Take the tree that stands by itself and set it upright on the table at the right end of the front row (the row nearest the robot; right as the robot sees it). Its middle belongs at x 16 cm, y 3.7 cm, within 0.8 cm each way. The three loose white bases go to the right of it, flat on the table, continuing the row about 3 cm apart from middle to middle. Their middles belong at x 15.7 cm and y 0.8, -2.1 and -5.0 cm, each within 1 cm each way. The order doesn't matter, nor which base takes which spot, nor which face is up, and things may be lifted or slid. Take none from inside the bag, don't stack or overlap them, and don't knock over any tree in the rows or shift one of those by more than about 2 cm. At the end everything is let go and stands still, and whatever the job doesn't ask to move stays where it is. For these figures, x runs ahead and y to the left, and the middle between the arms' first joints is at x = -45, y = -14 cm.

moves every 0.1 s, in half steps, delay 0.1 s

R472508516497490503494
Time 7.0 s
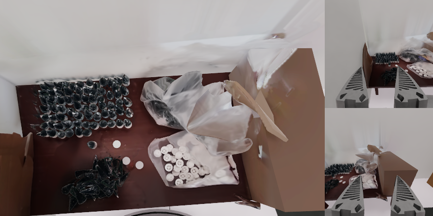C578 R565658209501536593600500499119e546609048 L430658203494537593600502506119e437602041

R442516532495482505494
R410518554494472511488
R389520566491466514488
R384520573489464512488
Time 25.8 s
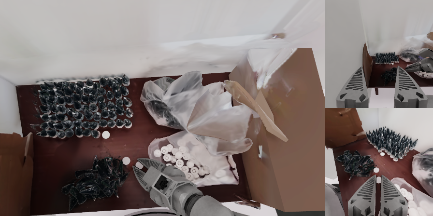C578 R484708248446576537555499583017e592631164 L430658203494537593600502506119e437602041

R500488500
R500476500
R501478504
R502486511
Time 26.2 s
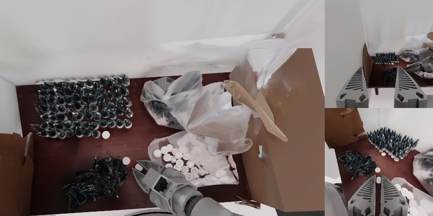C578 R484707247446576536555499584017e592631164 L430658203494537593600502506119e437602041

R502490511
R502490511
R502490511
R502490511
R501492506
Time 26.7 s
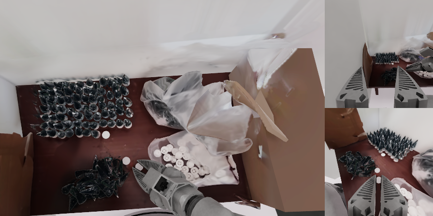C578 R484706248446576536555499584017e593630164 L430658203494537593600502506119e437602041

R499496504
hold
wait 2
R479496530
R457494558
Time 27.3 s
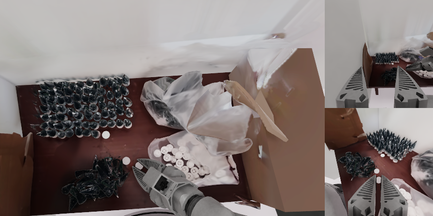C578 R484705249446576537555499583017e591630166 L430658203494537593600502506119e437602041

R434496576
R424500584
R430500575
R442500561
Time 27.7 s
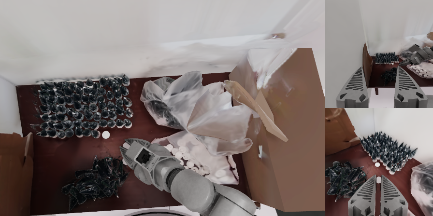C578 R473706264447576537556499583017e577629175 L430658203494537593600502506119e437602041

R462506533
R474508515
R485512503e478508497
R490510500e485508495
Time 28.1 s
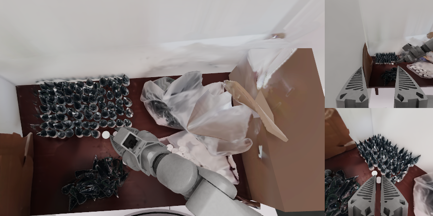C578 R466706273446575538555498583017e567628180 L430658203494537593600502506119e437602041

R494514490
R498514489
R498512489498500500514
R498510491498500500505
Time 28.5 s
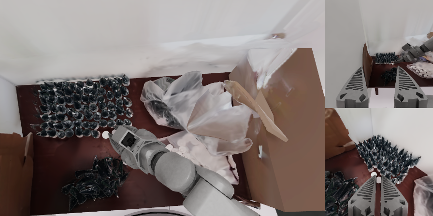C578 R466707272446575537556498583022e566629179 L430658203494537593600502506119e437602041

R500510492
R501506496
R501504496
hold
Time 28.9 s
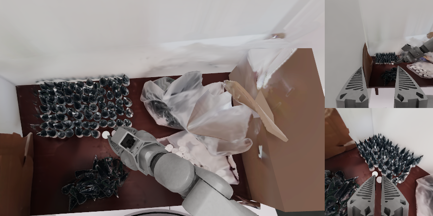C578 R465708271446576537555499583022e566629179 L430658203494537593600502506119e437602041

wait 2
R510488494
R517476489
R519478478502484502506
R517488467503470505506
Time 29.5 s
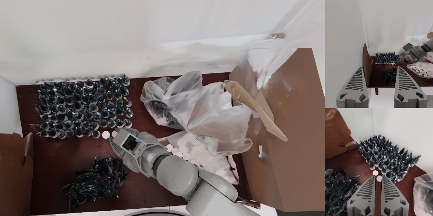C578 R467706269445576535553499584023e569628179 L430658203494537593600502506119e437602041

R522486466505462505500
R522482466505456507500
R524484464505454507500
R528486467505456507500
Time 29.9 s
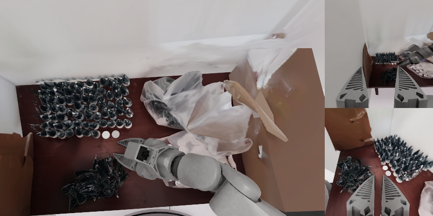C578 R470705258434573518527500596026e578625179 L430658203494537593600502506119e437602041

R521490472503462507500
R517492477503468505500
R509492486503478503500
R504492493502486502500
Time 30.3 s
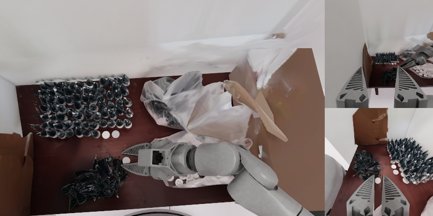C578 R475705251429570501500499600026e580623180 L430658203494537593600502506119e437602041

R500494498502494502500e492504500
R499494504e497506497
R497498497
R499500496
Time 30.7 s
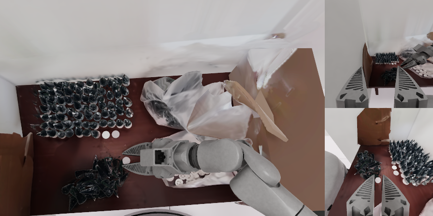C578 R475704251428570500498498600026e579623180 L430658203494537593600502506119e437602041

hold
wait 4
R494508499
R490518498
R495520497
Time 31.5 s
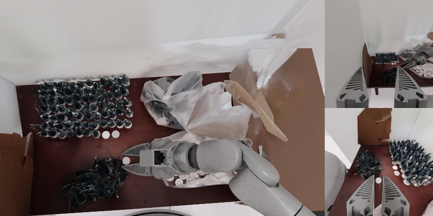C578 R474705251428569499498498600026e579623180 L430658203494537593600502506119e437602041

R498516498
R500514500
R500512500
R500510500
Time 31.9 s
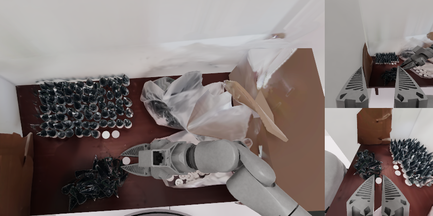C578 R474707251428569499498498600026e577624180 L430658203494537593600502506119e437602041

R500508498
R502506498
R502506498
R502506500
R502506500
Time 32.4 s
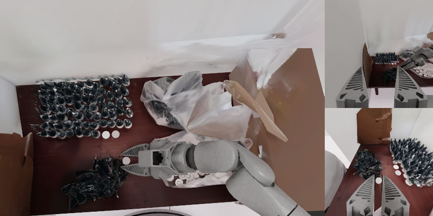C578 R474707251428569499498498600026e577625180 L430658203494537593600502506119e437602041

R500504500
hold
hold
hold
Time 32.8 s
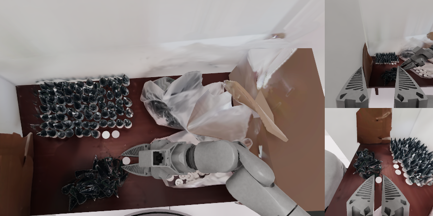C578 R474708251428569500498498600026e577625180 L430658203494537593600502506119e437602041

hold
R500500500500498500495
R500500500500498500495
R500500500500500498495
R502500502500500498495
R502500502500500498495
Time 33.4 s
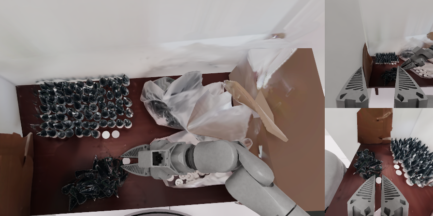C578 R473708250428569499497499600019e576625180 L430658203494537593600502506119e437602041

R503500503500500500495
R503500503500500500495
R503500503500500500495
R502498502500500498495
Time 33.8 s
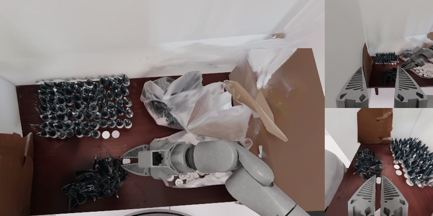C578 R474708250428569499497498600017e577624180 L430658203494537593600502506119e437602041

R508486502500500498508
R514474503
R509478504
R501486504
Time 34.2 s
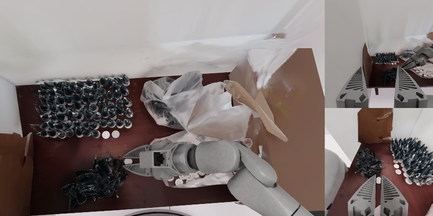C578 R475707250429571499497498600017e578624180 L430658203494537593600502506119e437602041

R497490503
R497490503
R497490503
R497490503
R497492503
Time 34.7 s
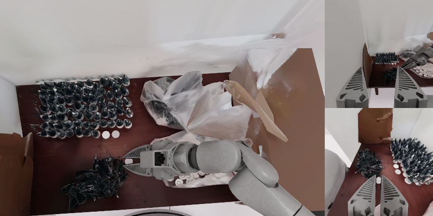C578 R475706250429570499497498600017e579623180 L430658203494537593600502506119e437602041

R500494502
hold
hold
hold
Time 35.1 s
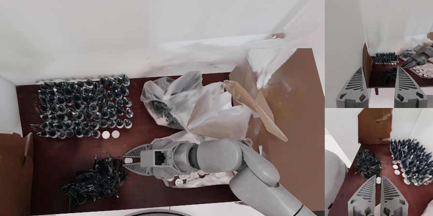C578 R475705251429570499497498600017e579623180 L430658203494537593600502506119e437602041

hold
R499498516500516500500
R497498534500532500500
R499508541498544500500
R501512541498548500500
R502518539498548500500
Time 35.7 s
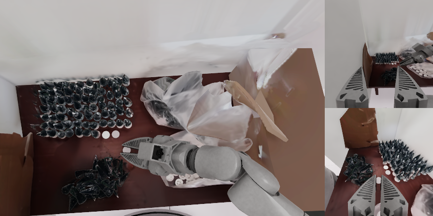C578 R474702260430569517522497598017e582625178 L430658203494537593600502506119e437602041

R500522539498548500500
R497522530496540499500
R494522517496532499500
R490522508498516500500e469528483
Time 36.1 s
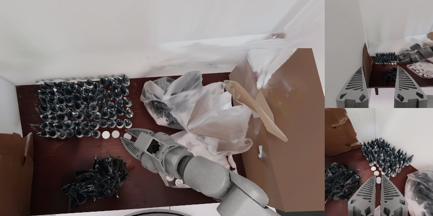C578 R475704271439569538551498586017e580630174 L430658203494537593600502506119e437602041

R484526497e474520490
R487526493
R493518496
R495514495
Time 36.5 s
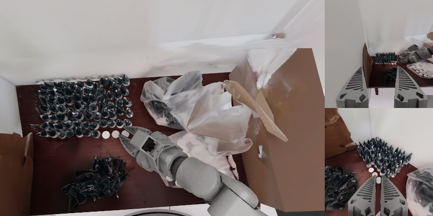C578 R473706272441569541555499583017e575633173 L430658203494537593600502506119e437602041

R499512496
R499512494500500500514
R499510494500500500505
R499512494
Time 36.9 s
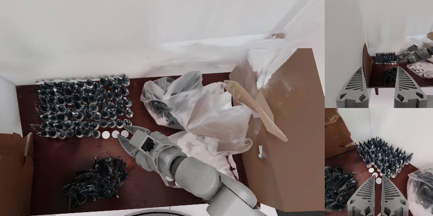C578 R473707272440569541555499583025e575633172 L430658203494537593600502506119e437602041

R501510496
R501510494
R501508494
R500504498
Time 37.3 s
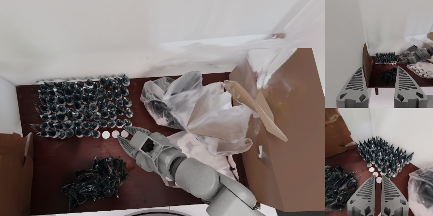C578 R473707271440569540555499583022e575633172 L430658203494537593600502506119e437602041

hold
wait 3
R508488493
R517476489
R528452484498500500510
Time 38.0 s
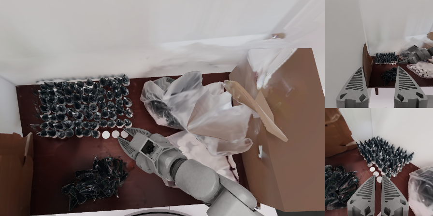C578 R474706270440569541555498584022e578633172 L430658203494537593600502506119e437602041

R535438481498500500510
R537432481500502498526
R538434484500502498522
R528456486500500500522
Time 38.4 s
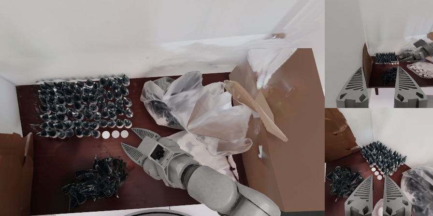C578 R480693266441570540555499583049e585630171 L430658203494537593600502506119e437602041

R520474492500500500513
R509488496500500500506
R504494499
R502496500
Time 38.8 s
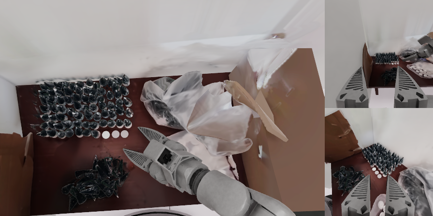C578 R482690265441570541555498584061e588629170 L430658203494537593600502506119e437602041

R502496500
R502496502
hold
hold
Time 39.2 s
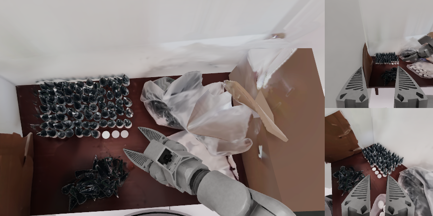C578 R482689265441570541555498583061e588629170 L430658203494537593600502506119e437602041

hold
hold
hold
hold
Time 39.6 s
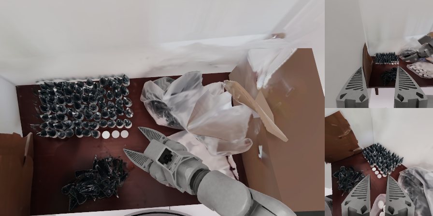C578 R482689265441570541555498583061e588629170 L430658203494537593600502506119e437602041

hold
hold
hold
hold
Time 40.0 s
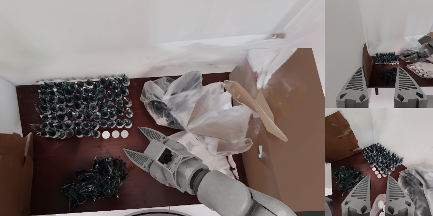C578 R483689265441570541555498583061e588629170 L430658203494537593600502506119e437602041

done
